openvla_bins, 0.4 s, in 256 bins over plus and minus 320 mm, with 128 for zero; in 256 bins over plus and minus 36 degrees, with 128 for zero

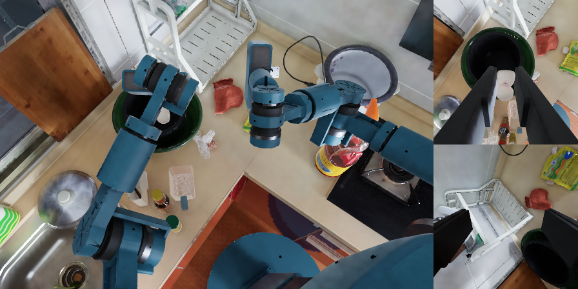R 95 -204 811, 2 -40 92, -2 92 40, 72. L -146 -149 828, -8 -8 99, 100 3 8, 17. Camera 1074, 0 -38 -92

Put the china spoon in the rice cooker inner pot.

128 128 128 128 128 128 255 127 127 135 131 130 125 49
